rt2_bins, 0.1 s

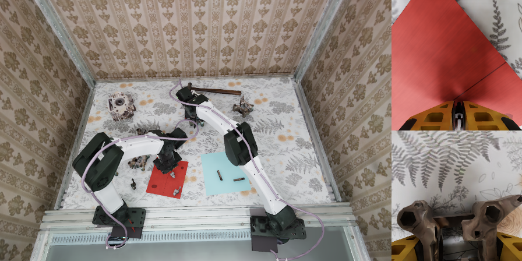R 487 30 41, 48 -4 -88, -4 -100 2, 55. L 211 132 21, -1 0 -100, 65 -76 -1, 6. Camera -152 -30 946, 52 6 -85, 7 -100 -3

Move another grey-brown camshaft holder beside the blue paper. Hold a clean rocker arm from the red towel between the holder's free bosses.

0 128 129 131 128 128 128 218 131 134 136 129 128 116 255
